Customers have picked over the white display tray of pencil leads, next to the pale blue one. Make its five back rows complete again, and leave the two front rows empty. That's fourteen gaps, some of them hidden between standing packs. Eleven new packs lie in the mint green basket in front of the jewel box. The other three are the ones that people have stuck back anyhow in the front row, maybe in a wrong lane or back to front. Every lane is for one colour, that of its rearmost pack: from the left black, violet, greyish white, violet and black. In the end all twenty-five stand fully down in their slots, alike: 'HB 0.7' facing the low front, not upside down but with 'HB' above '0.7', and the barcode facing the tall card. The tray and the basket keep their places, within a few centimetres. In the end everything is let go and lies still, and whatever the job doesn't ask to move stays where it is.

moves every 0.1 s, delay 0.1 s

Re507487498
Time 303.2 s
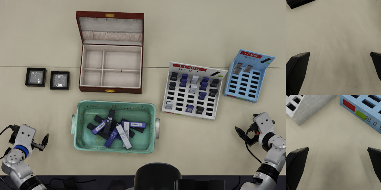C574 R584834322457562566585502553080e580796259 L404832313519565574592514464080e429795250

Re510480499
hold
R497504499
hold
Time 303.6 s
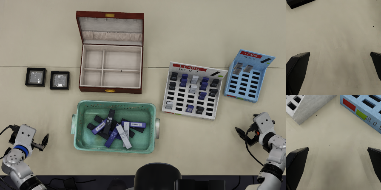C574 R583834322457562565584503554080e582793258 L404832313519565574592514464080e429795250

hold
hold
hold
hold
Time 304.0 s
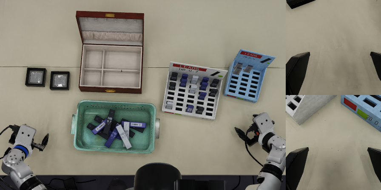C574 R584834322457562566585502553080e582793258 L404832313519565574592514464080e429795250

hold
hold
hold
R487495499503506500460 L513494501498506502490
R475489498506513500460 L526488501496513504490
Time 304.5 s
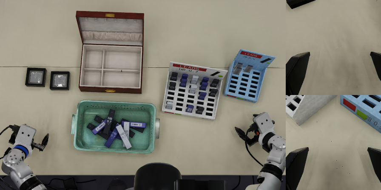C574 R584835322460562568587501550066e582793254 L405832313520566573592514463076e428793250

R452477498512520502464 L545479503493522506494
R440466503517526502483 L557472505492528507500
R433460502519529502494 L568471505491533508500
R433460500519531501500 L573474503489535509500
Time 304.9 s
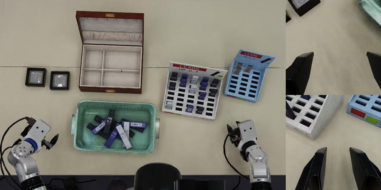C574 R566828321483551584598497521030e579797242 L421823314533575558573518434070e426788250

R440466495516529500500 L575479502488536509500
R445474491513525500500 L575483500487536509500
R457482490509520499500 L573490498486535509500
R466486491507516498500 L570498494484534510500
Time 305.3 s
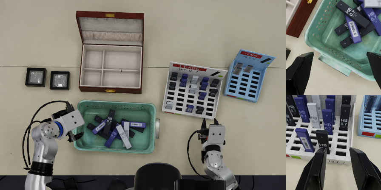C574 R547817322513535593599498487030e569809242 L449812318544584531532517407070e426780260

R480493493504508498500 L560507492484530510500
R490497495502503499500 L549512492485526511500
R496499497 L537511494488520510500e519497539
R497498497e503498501 L529506498491516509500e518492531
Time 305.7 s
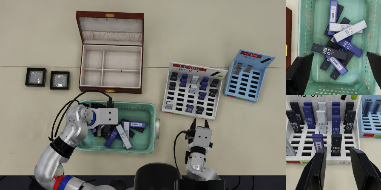C574 R543816321521532592598496479030e564814246 L470811317541591503494506400070e431778276

R496498498e504498501 L514505498494508505500
R495499498 L506505499496503502500
R496499499
L501498503
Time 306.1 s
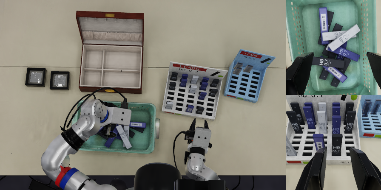C574 R542816321521532593598497479030e564814246 L473813315536593494487499401070e435777282

L502497503
L502496503
L502497503
L501497503
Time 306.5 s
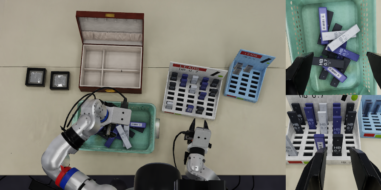C574 R542815321521531593598497479030e564814246 L474813316536593494487499401070e435777282

L500498502
hold
hold
hold
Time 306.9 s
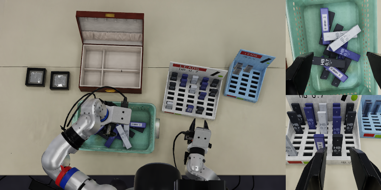C574 R542815321521531593598497479030e564814248 L474812316537593495487500401070e435777282

hold
R502505509495500500500
R504510518491500500500
R508517526487500500500
R509522529486501501500
R508519525490501501500
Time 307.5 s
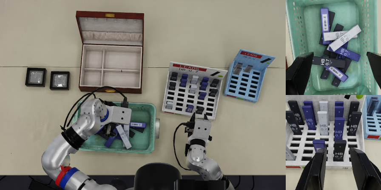C574 R543818329519540589598495481030e564814254 L474812316537593495487500401070e435777282

R507517520494501501500
R505511510
R504504505
R502500502500501500479
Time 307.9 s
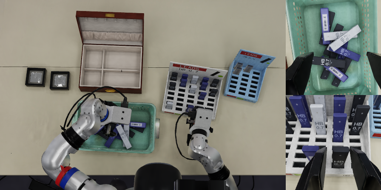C574 R544822334519546587598495481030e563813259 L474812316537593495487500401070e435777282

R502500502501501500479
R502500502500501500490
R502500502500501500490
R502500501500501500490
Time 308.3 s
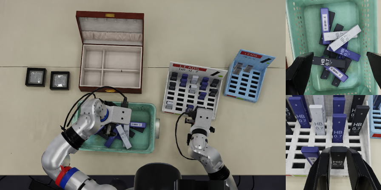C574 R544822334519545587598495481019e563813259 L474812316537593495487500401070e435777282

hold
hold
R501495501
R501491500
R500485500
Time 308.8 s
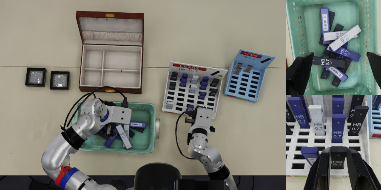C574 R545822334520545587598495480019e563813260 L474812316537593495487500401070e435777282

R498481500
R498480499
R498480499
R499476501
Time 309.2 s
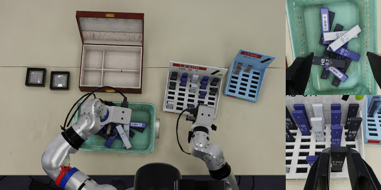C574 R545815335521545587598495479019e563811265 L474812316537593495487500401070e435777282

R500472502
R504463507
R508457511500498500490
R514456518
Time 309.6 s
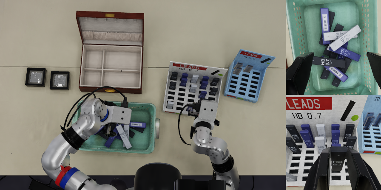C574 R546801338520542588598495480019e564806273 L474812316537593495487500401070e435777282

R517458521499499501490
R519475526
R521492528499500502490e508481508
R520507525e507491500
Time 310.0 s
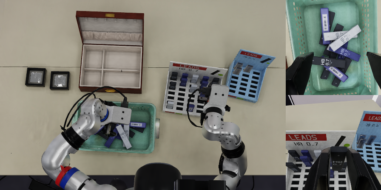C574 R552790347517543589598497482019e567797281 L474812316537593495487500401070e435777282

R519510521
R508507513
R506503506
R503500502
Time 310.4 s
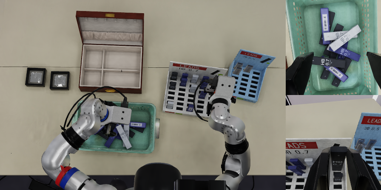C574 R556793352518543588598497481019e568795281 L474812316537593495487500401070e435777282

R502499501
R502499500
R502498500
hold
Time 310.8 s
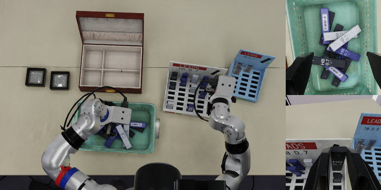C574 R556793352519543588598497481019e568795280 L474812316537593495487500401070e435777282

hold
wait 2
R501503503502499499490
R502507507
R503506506
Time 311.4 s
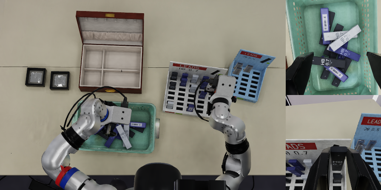C574 R557794353518542589598497482019e569795280 L474812316537593495487500401070e435777282

R502503503
R501502500
hold
hold
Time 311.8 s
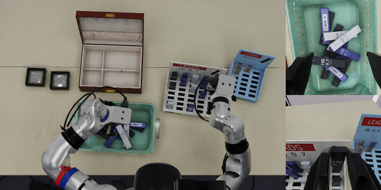C574 R557795353518542589598496482019e569795280 L474812316537593495487500401070e435777282

hold
hold
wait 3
R500501500500499500490
R500503500
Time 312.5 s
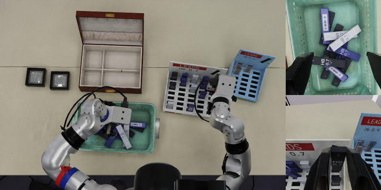C574 R557795353518542589598496482019e569796279 L474812316537593495487500401070e435777282

R500505500
R500506500
R500507500
R499508500
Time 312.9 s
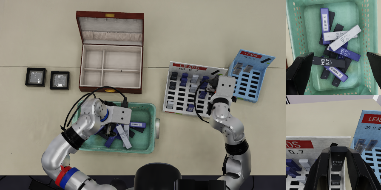C574 R557797353518542589598496482019e569797278 L474812316537593495487500401070e435777282

R499506501
R499506501
R499507500
R499508500
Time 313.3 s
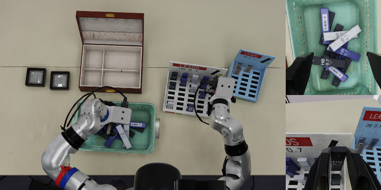C574 R557800353518542589598496482019e569798277 L474812316537593495487500401070e435777282

R498507500
R499507501
R499507500
R499507500
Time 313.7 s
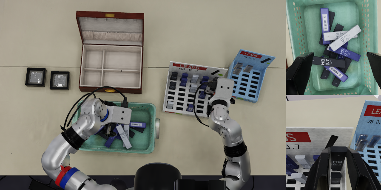C574 R557802353518541589598496482019e569799276 L474812316537593495487500401070e435777282

R499508500
R499507501
R499508501
R499509500
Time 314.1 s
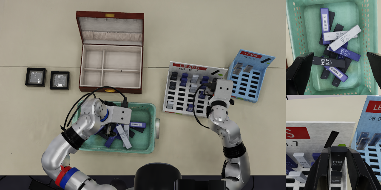C574 R557804353518541589598496482019e569800275 L474812316537593495487500401070e435777282

R500509500
R500508500
R500509500
R500509500
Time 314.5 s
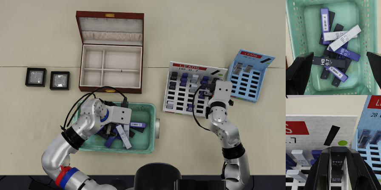C574 R557807353518541589598496482019e569801274 L474812316537593495487500401070e435777282

R500509500
R500509500
R500507500
R500507501
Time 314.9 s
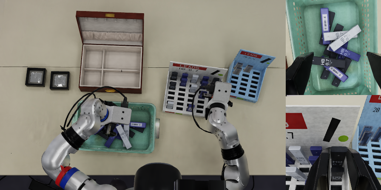C574 R557810353518541589598496482019e569802273 L474812316537593495487500401070e435777282

R500508501
R500509500
R500507500
R500507500
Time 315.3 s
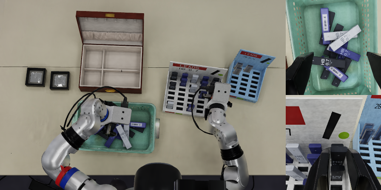C574 R557812353518541589598496482019e568803273 L474812316537593495487500401070e435777282

R500508500
R500509501
R500510501
R500510501
